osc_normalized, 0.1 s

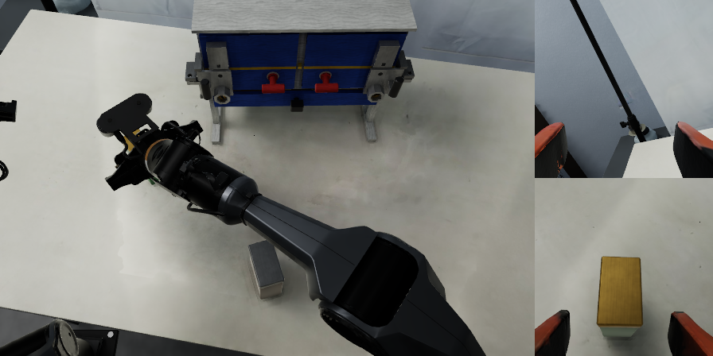R 336 248 132, 48 54 -69, 75 -66 1, 69. L 304 431 353, 95 30 5, 29 -83 -47, 70. Camera 6 -3 704, 47 6 -88, 14 -99 1

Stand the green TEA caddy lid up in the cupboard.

[0.001, 0.004, -0.013, -0.001, 0.004, 0.003, -0.39, 0.000, 0.000, 0.000, 0.000, 0.000, 0.000, -0.40]
